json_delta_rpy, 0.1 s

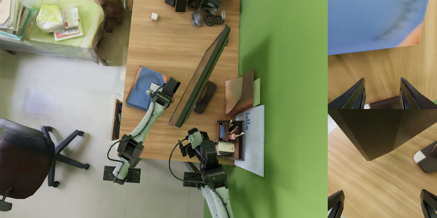R 243 -114 205, 54 42 -73, 55 -83 -7, 97. L 491 3 98, 41 -6 -91, 88 -23 41, 45. Camera 255 9 1111, 13 1 -99, 7 -100 0

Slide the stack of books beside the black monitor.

{"right": {"grip": 1.00}, "left": {"position": {"x": 1.2, "y": 0.1, "z": -11.9}, "rotation": {"roll": 1.1, "pitch": 1.3, "yaw": 0.2}}}
